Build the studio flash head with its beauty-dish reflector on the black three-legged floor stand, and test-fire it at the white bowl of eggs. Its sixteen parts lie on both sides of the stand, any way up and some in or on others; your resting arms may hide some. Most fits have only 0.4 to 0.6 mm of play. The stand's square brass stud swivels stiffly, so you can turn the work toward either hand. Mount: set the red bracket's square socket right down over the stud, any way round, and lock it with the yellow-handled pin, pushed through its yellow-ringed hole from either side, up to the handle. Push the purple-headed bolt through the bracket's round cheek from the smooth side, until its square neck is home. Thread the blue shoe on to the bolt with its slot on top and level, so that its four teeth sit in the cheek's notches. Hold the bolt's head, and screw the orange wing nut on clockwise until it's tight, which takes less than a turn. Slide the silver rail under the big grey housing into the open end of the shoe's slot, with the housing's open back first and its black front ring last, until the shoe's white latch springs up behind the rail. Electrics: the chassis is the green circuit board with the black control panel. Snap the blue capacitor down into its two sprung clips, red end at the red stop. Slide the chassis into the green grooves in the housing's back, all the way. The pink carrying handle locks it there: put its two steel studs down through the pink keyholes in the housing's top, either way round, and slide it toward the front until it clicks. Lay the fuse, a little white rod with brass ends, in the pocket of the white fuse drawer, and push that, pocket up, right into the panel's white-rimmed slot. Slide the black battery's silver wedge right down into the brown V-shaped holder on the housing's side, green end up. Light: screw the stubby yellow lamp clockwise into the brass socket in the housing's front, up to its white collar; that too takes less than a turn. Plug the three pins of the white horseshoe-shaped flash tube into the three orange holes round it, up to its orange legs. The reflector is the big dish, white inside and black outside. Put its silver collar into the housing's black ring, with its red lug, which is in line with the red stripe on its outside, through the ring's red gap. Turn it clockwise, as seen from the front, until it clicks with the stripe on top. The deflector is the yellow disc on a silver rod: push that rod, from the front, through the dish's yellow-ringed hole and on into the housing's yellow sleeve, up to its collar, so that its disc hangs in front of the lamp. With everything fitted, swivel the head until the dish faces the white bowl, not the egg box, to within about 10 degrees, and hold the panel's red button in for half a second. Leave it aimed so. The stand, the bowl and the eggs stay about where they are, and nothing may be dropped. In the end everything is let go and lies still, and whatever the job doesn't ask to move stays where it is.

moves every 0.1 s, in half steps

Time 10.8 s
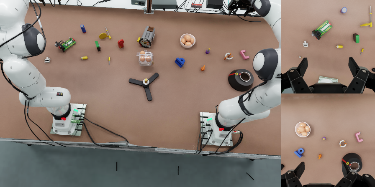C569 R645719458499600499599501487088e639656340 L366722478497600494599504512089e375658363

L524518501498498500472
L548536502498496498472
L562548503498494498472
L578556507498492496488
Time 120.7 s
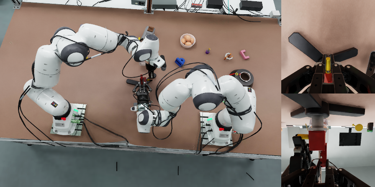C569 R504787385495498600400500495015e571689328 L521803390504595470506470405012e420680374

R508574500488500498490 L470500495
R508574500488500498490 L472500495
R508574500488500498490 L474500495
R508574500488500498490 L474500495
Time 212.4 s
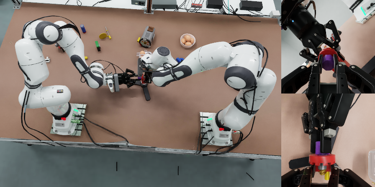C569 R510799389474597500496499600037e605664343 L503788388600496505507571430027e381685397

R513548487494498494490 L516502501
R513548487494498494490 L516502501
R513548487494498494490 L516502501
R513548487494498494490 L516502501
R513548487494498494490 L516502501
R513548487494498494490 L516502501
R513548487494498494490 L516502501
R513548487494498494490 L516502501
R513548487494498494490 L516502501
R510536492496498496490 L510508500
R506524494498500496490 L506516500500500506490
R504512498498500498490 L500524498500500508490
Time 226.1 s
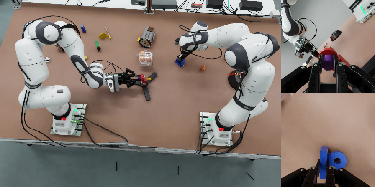C569 R579814435482597485575523562017e619669362 L503788388600496505506572431027e381685397

R498500500500500500483 L496530498498500508490
R498500500500500500483 L496530498498500508490
L496530498498500508490
L496530498498500508490
L496530498498500508490
L496530498498500508490
L496528498498500508490
L496528498498500508490
L496528498498500508490
L496528498498500508490
L496528498498500508490
L496528498498500508490
L496528498498500508490
L496528498498500508490
R502478502 L496528498498500508490
R502454502 L496528498498500508490
R498426496498506510490 L496528498498500508490
R496406488495514522490 L496528498498500508490
R489402472491522534490 L496528498498500508490
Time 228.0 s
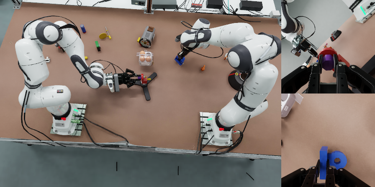C569 R577806436475596486576528558017e621666358 L503788388600496505506572431027e381685397

R486406459490524542490 L496528498498500508490
R476420441490522546490 L496528498498500508490
R467430429490522548490 L496528498498500508490
R455442420488520547490 L496528498498500508490
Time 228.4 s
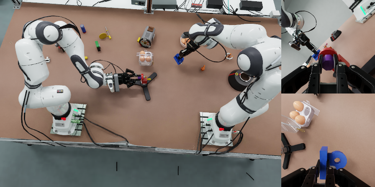C569 R572794430452587487574549546017e627661350 L503788388600496505506572431027e381685397

R451450416488518547490 L496528498498500508490
R461462434491512534490 L496528498498500508490
R459466438491512534490 L496528498498500508490
R453466436491514536490 L496528498498500508490
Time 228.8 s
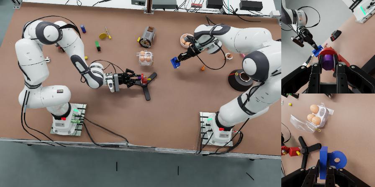C569 R565790419435575487567564537017e629658344 L503788388600496505506572431027e381685397

R458468446491512532490 L496528498498500508490
R454470442491510534490 L496528498498500508490
R448468440489512536490 L496528498498500508490
R452470448491510534490 L496528498498500508490
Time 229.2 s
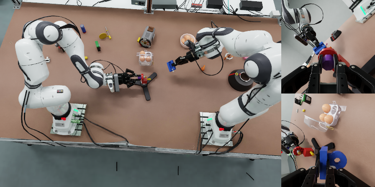C569 R557787410423562488558577529017e629657342 L503788388600496505506572431027e381685397

R450472444491510536490 L496528498498500508490
R444472442490512538490 L496528498498500508490
R450472452491510534490 L496528498498500508490
R444476450489510536490 L496528498498500508490
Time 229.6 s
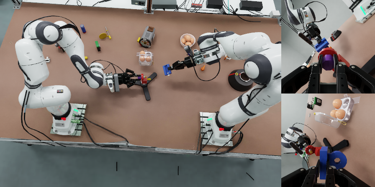C569 R550785402413548489545587521017e629657342 L503788388600496505506572431027e381685397

R436478453490512540490 L496528498498500508490
R442482462491510534490 L496528498498500508490
R436490463487508537490 L496528498498500508490
R426496463486508541490 L496528498498500508490
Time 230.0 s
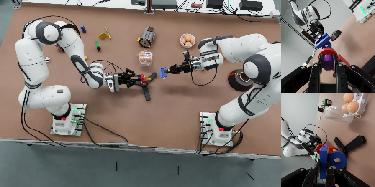C569 R542781394405531492530594514017e628658343 L503788388600496505506572431027e381685397

R437498475487506535490 L496528498498500508490
R435506479487506535490 L496528498498500508490
R433508485487508535490 L496528498498500508490
R444504494491506530490 L496528498498500508490
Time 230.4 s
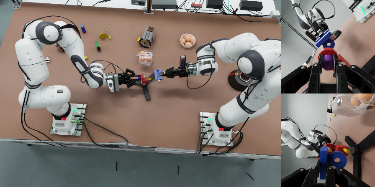C569 R534780389401515493515599506017e625661350 L503788388600496505506572431027e381685397

R444506498491504528490 L496528496498500508490
R444504506491504526490 L496528498498500508490
R449502514493504524490 L496528498498500508490
R451504514495504518490 L496528496498500508490
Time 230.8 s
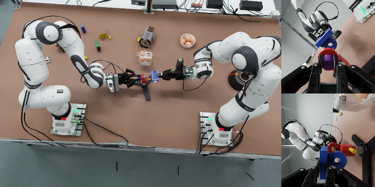C569 R528780387400504495504600502017e622665357 L503788388600496505506572431027e381685397

R455506514496502512490 L496528498498500508490
R459504514498502508490 L496528498498500508490
R463502514500500508490 L496528498498500508490
R463500514500500506490 L496528498498500508490
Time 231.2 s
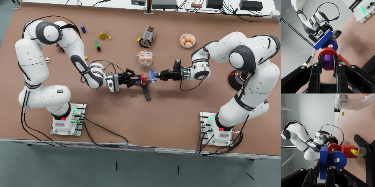C569 R525781387400502495502600500017e621667360 L503788388600496505506572431027e381685397

R465502513 L496528498498500508490
R463504514 L496528498498500508490
R464506511 L496528496498500508490
R471508513 L496528498498500508490
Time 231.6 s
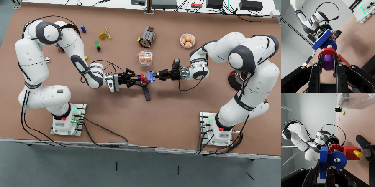C569 R522780387400501495501600501017e620667360 L503788388600496505506572431027e381685397

R477510513 L496528498498500508490
R481510515 L496528496498500508490
R483510515 L496528498498500508490
R483510515 L496528498498500508490
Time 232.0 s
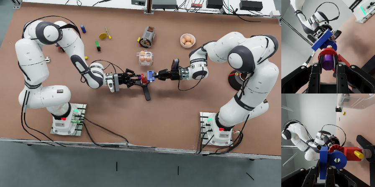C569 R521780388400500495500600500017e619668360 L503788388600496505506572431027e381685397

R483510513 L496528498498500508490
R486508507 L496528498498500508490
R492506502 L496528498498500508490
L496528498498500508490
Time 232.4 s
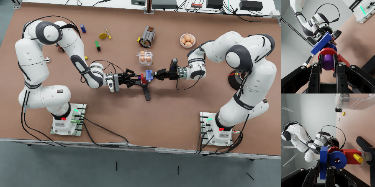C569 R519781389400499495499600500017e618670362 L503788388600496505506572431027e381685397

L496528498498500508490
R504496500 L496528496498500508490
R504494500 L496528498498500508490
R504494500 L496528498498500508490
R504494500 L496528498498500508490
R504494500 L496528496498500508490
R504494500 L496528496498500508490
R504494500 L496528498498500508490
R504494500 L496528498498500508490
R504494500 L496528498498500508490
R504494500 L496528496498500508490
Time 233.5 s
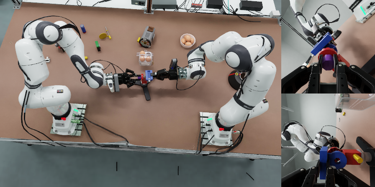C569 R519781389400499495499600500017e618670363 L503788388600496505506572431027e381685397

R504496500 L496528496498500508490
R504498498 L496528496498500508490
R504500498 L496528498498500508490
R506502496 L496528498498500508490
R506502496 L496528498498500508490
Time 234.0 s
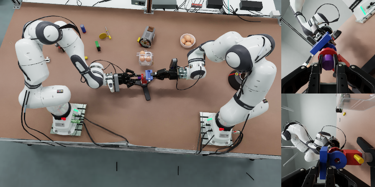C569 R519781389400499495499600501017e618670362 L503788388600496505506572431027e381685397

R504500498 L496528498498500508490
L496528498498500508490
L496528498498500508490
L496528498498500508490
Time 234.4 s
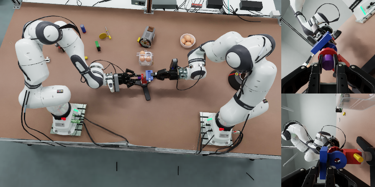C569 R519781389400500495500600501017e618669362 L503788388600496505506572431027e381685397

L496528496498500508490
L496528498498500508490
L496528498498500508490
R498500500500500502490 L496528496498500508490
R494500500498498504490 L496528498498500508490
R492500500 L496528496498500508490
R488500500 L496528498498500508490
R484500501 L496528498498500508490
R480500499 L496528496498500508490
R478500499 L496528498498500508490
R474500499 L498526498498500508490
R472500499 L498522498498500506490
R470500499 L500518498
R472502499 L502516498
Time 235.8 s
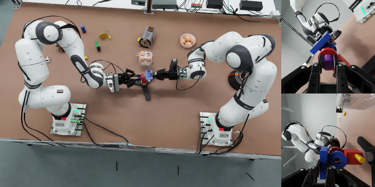C569 R519780389400499496499600500017e618669362 L503788388600496505506572431027e381685397

R472502501 L504512498498500504490
R474504501 L504512498
R476504501 L504512498
R476504501 L504512498
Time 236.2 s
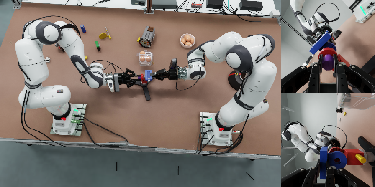C569 R518780388400499496499600500017e618669362 L503788388600496505506572431027e381685397

R476504501 L504512498
R478506501 L504512498
R484508503 L504512498
R492512502 L504512498
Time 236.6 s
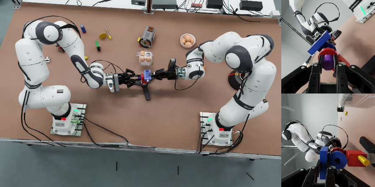C569 R516780388400498495498600501017e617670362 L503788388600496505507572431027e381685397

R492510502 L504512498
R492508502 L504512498
R492506502 L504512498
R492504502 L508504498498500500490
